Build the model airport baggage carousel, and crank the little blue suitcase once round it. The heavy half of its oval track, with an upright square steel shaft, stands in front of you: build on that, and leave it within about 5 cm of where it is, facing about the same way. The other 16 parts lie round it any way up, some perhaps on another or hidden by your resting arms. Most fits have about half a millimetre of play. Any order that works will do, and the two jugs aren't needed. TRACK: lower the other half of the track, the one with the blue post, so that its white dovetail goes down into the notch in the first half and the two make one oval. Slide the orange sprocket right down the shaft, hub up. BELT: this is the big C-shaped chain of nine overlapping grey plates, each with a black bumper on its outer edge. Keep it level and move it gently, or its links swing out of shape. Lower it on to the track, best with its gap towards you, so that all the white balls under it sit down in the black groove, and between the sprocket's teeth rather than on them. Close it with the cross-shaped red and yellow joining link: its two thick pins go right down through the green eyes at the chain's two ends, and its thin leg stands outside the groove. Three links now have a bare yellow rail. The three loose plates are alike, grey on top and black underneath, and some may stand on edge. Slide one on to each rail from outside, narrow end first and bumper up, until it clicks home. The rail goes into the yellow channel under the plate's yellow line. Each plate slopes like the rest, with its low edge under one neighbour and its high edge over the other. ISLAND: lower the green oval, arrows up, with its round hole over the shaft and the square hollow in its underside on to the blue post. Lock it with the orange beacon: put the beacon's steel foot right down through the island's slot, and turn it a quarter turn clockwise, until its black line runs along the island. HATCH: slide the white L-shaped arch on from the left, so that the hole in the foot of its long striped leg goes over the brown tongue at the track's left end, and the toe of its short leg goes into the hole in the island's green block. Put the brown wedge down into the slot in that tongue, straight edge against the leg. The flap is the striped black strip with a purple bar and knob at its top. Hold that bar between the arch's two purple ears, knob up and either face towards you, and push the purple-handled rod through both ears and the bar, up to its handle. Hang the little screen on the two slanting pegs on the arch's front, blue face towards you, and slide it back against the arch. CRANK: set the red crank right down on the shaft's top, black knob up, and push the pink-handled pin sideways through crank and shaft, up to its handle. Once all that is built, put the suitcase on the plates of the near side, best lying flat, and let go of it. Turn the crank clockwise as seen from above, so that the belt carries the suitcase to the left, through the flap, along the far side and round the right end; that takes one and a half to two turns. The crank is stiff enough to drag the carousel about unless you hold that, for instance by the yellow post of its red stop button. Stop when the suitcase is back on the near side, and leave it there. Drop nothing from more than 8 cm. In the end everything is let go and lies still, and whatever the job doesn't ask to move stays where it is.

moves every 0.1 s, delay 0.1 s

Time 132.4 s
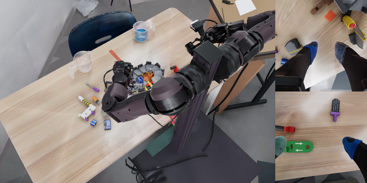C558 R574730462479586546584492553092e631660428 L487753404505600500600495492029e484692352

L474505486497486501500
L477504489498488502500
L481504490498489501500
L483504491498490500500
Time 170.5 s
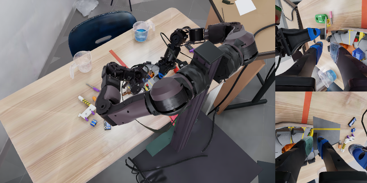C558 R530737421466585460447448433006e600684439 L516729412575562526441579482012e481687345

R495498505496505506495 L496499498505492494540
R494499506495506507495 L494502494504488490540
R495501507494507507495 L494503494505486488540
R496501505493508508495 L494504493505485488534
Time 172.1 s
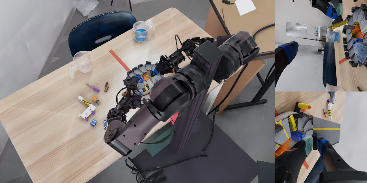C558 R522738424420551468451414487006e611691430 L505729405544506590513598487092e491691321

R500504497492512501495 L495503494500484486500
R500504496492511501495 L497504493499485486500
R500504495492511501495 L496503494499485486500
R499503494492512500495 L496503494499485486500
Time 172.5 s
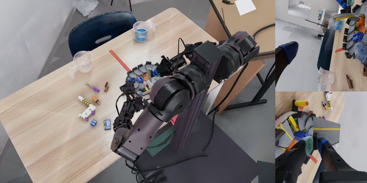C558 R522740424415547477451413504006e613693427 L502730403523500597533594492092e497693316

R499503494492512499495 L495502494499485486500e522507488
R499504494492511498495 L496502494498486486500e524507487
R500504494492511497495 L495503493498485485500
R500503494492511497495 L497505493498487485500
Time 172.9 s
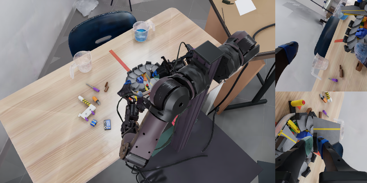C558 R522741423412547488452415521006e614695423 L500730401502499600550586500092e503694312

R500503493493510498495 L496504494497488486500
R500503494495507498495 L497502496498491490500
R500503494494506497495e500501498 L498501496498492490500e519503492
R499502496494508497495e500502498 L496503495497490488500e522503491
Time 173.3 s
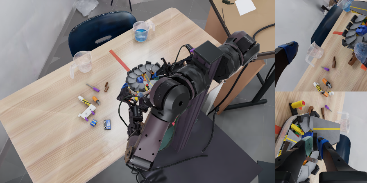C558 R522742422413549495452419534006e615696421 L498730400488503599563578506092e507694310

R500502495496506497495 L497502495498491490500
R500500495497503499495 L501503497499496495500
R500501496 L501501499
R500501498
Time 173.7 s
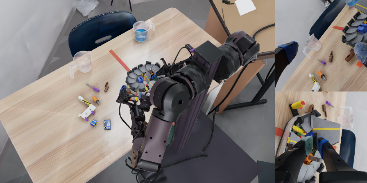C558 R521742421414551498453421540006e615697420 L497731399481505598568573510092e512695308

hold
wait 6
R500502498497504497495 L497501498498495493500
R501503497495508495495 L493502495496490487500
R499502493493509495495 L494501494496489485500
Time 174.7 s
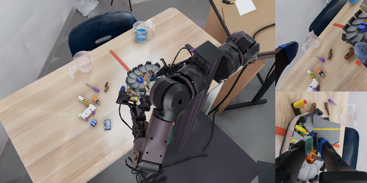C558 R522744421416555502452425546006e614698419 L495731398473510596574566514092e513694307

R499503492493510494495 L495502494496490485500
R500502492493509493495 L495502494496490484500e512497494
R500502492492509493495 L494502494496490484500e511497494
R499502493493508493495 L493501493496490484500
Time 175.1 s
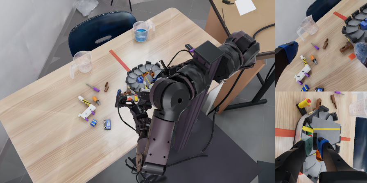C558 R523746418425566508451438561006e613701416 L492732395461525589585547524092e516693305

R499503491493508493495 L493501493495491484500
R499502491493508492495 L493500494495491484500
R499502491493507492495 L493500494496492484500
R499502492494506492495 L493501494496493483500
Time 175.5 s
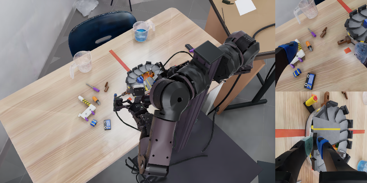C558 R523748416435575509452449571006e610704412 L489732393458539582590529533092e516691303

R499503492494506491495 L492501494495494483500
R499502491493506491495 L492500494495495484500
R498502491493506491495e485505502 L491499494496496484500
R499502492494505491495e484503506 L491500494496496483500
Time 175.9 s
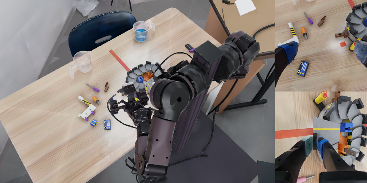C558 R525750412448585506452465580006e605707410 L486733391463555575591507540092e514690303

R498502495496503491495 L490500493495496483500
R499502496496503491495 L490499494496497483500
R499503494496503492495 L488498495497498484500
R499503495496503492495e485500507 L487499494497499483500
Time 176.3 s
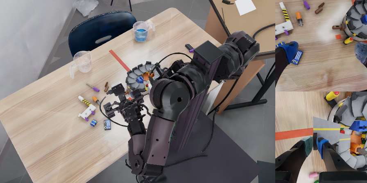C558 R526752409461592502452478585006e600708410 L484733388477568570588485544092e510688303

R500503494496502492495e485499510 L486500493496499483500
R500503496497501491495 L485500493497500484500
R502505494496502490495 L486499493498501483500
R499504495497501493495 L485500493498501485500
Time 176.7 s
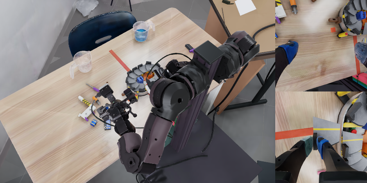C558 R527754405476597495452492587006e594709411 L480734384500575566580460545092e505687305

R498503498498500495495 L486499495499502488500e493508509
R498503500498500496495e490496512 L488499496499502491500e498512510
R498501502e493495514 L491497500501499495500
R497501508502500498495 L493498501501500496500
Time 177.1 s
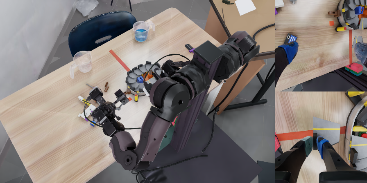C558 R527755403481598491451498587006e591709412 L476734382509576565576453544092e503688307

R497503511501501498495 L495499499500501495500
R495503509500501498495 L494500498500501494500e502515511
R495501508 L495500498500502495500e505518512
R495499505e494495510 L494498503502499498500
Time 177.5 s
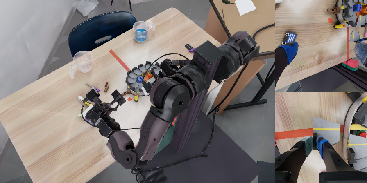C558 R526757406484598492452499588006e589708414 L475735381518575564573446543092e503691309

R497499504e497496509 L496498503
R499500505 L498499501
R501501505
R501500504
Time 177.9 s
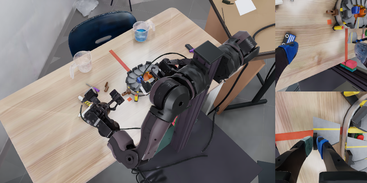C558 R525756406483598491452500588006e588707416 L474734382517574565572446543092e503693311

R501500504
R500500503
hold
hold
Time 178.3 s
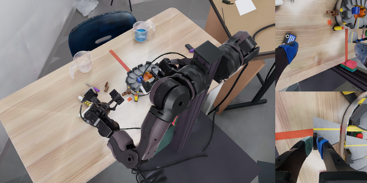C558 R525756407483598492452499588006e588707416 L474734382517574565573446543092e503693311

hold
R499500502
R499500503500500499495
R498499503
R497499503
R497499504e496495508
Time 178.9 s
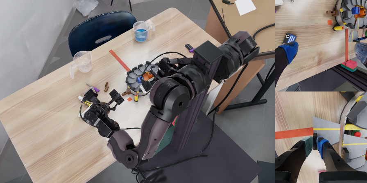C558 R525756408484598493453499588006e587706417 L474734382517574565573446543092e503693311

R496499504e495495510
R497499505
R499499504
hold
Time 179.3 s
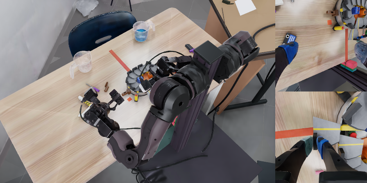C558 R524756409484598492452499588006e586705419 L474734382517574565573446543092e503693311

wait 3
R500500501
R499500502
R499500502
R498500502
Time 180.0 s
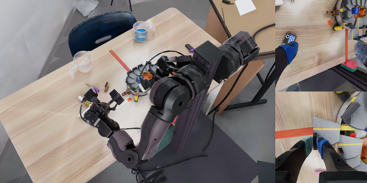C558 R524756410484598492452499588006e586705420 L474734382517574565573446543092e503693311

R498500501
R498499501e496496507
R498500502e496495507
R498500505
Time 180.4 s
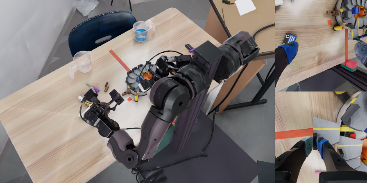C558 R523756410484598492452500587006e585704421 L474734382517574565573446543092e503693311

R499500504
R499500502
R499500502
R498500503
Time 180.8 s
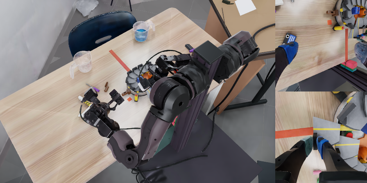C558 R523756411484598492452499588006e585704422 L474734382517574565573446543092e503693311

R497499503
R497499504
R497500505
R497500504
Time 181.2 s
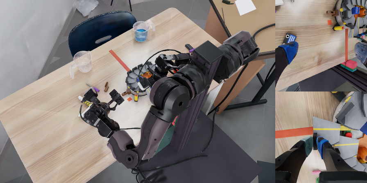C558 R523756412485598491452500588006e584703422 L474734382517574565573446543092e503693311

R498500504
R499500503e498497504
R499500503
R500500503
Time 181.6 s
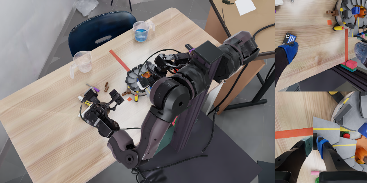C558 R522756413484598492452499587006e584703423 L474734382517574565573446543092e503693311

hold
hold
R498500503
R497500506
R495500509
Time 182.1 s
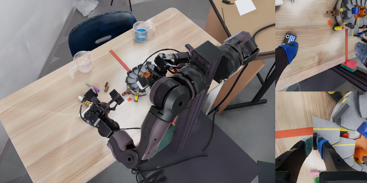C558 R521756413484598491452500588006e583702423 L474734382517574565573446543092e503693311

R494500509500501499495
R495500510
R495500510
R495500508
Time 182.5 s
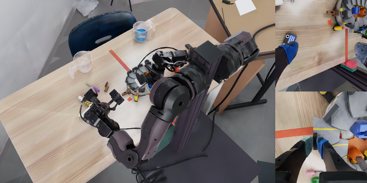C558 R519756417485598491453501588006e581701424 L474734382517574565573446543092e503693311

R495500508
R497500506
R497500505e497494507
R497500505e497493508
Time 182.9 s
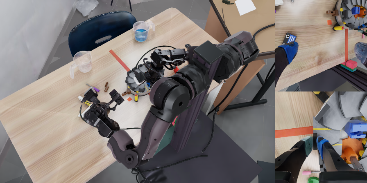C558 R518756418485598491452501588006e580700425 L474734382517574565573446543092e503693311

R497500508
R497500509
R497500508
R497500508503502501495
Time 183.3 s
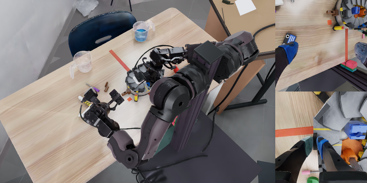C558 R518756419486598489452503587006e579699427 L474734382517574565573446543092e503693311

R498500507503502501495
R498500507503501501495
R499500504
R500500503
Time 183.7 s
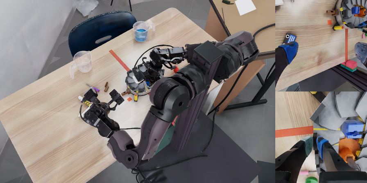C558 R517756420485598491453501588006e579699427 L474734382517574565573446543092e503693311

R500500503
R500500503
R500500503
R500500502
R500500502
R500500502
R500500502
R500500502
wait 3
R501500500
R503500498
R502500498501501500514
R501501498500501500512
R501501496499500499508
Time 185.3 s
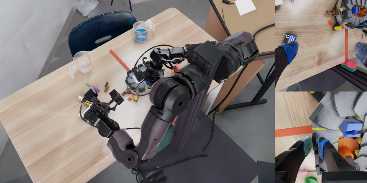C558 R517756421484599494453497588017e579699427 L474734382517574565573446543092e503693311

R501500492
R500500492497499500500
R500500491497499500500
R501494493
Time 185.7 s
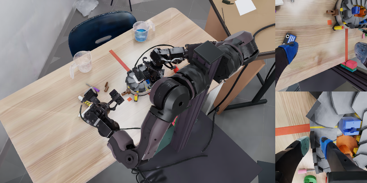C558 R518756421485599494453498588017e579699427 L474734382517574565573446543092e503693311

R502489495
R501483499
R501479502
R501475502
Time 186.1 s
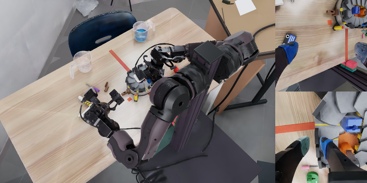C558 R519751420486599493453500588017e580698428 L474734382517574565573446543092e503693311

R501472502
R500482502e502491510
R498492501e501493507
hold
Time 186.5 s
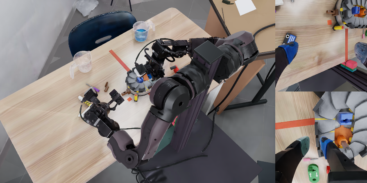C558 R519744421485599493453499588017e581696431 L474734382517574565573446543092e503693311

hold
R500500498
R500500498
hold
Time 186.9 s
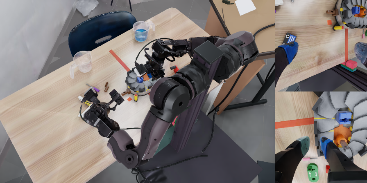C558 R519744421485599493453499588017e581695431 L474734382517574565573446543092e503693311

hold
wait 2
R514504505501500499519
R528507510501499497519
R525508509501500496510
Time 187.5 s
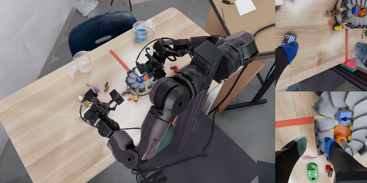C558 R523744423485599494453498588034e584695432 L474734382517574565573446543092e503693311

R526509509501500496500
R530510509501499497500
R537512512502499495500
R540513514502499494500e527491505
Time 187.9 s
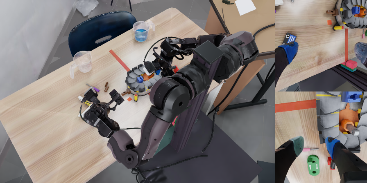C558 R533747427490599496452499588035e593693434 L474734382517574565573446543092e503693311

R538512512502499495500e527490504
R535510513502499495500
R534510511502499495500
R533510510502499496500
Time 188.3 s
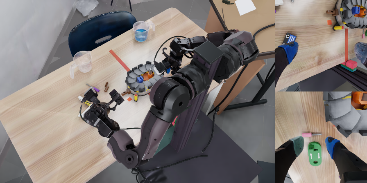C558 R545750432494600499451498587035e602690435 L474734382517574565573446543092e503693311

R530509508501499496500
R526508507501500496500
R516505504
R513505502
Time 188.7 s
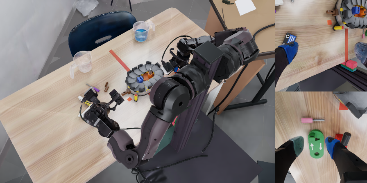C558 R554753436498600501451498587035e607687435 L474734382517574565573446543092e503693311

R512504501500499498500
R514504502500499497500
R511504502
R510504502
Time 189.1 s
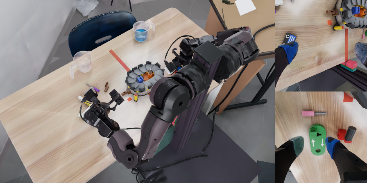C558 R557753437499600501450499587035e610686434 L474734382517574565573446543092e503693311

R510504502500499498500
R511504501
R510504501
R508503501
